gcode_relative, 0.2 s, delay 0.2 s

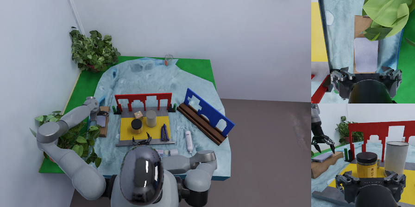R 440 84 107, 91 32 -26, 33 -94 0, 101. L 588 402 82, 25 2 -97, -11 99 -1, 101. Camera -132 -40 1397, 55 1 -84, 2 -100 1

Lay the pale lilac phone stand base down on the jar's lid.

T1 G91 G1 X0.0 Y0.0 Z0.0 A0.0 B0.0 C0.0 S101.8
T2 G91 G1 X0.8 Y-0.2 Z0.6 A0.0 B-0.2 C0.0 S32.1
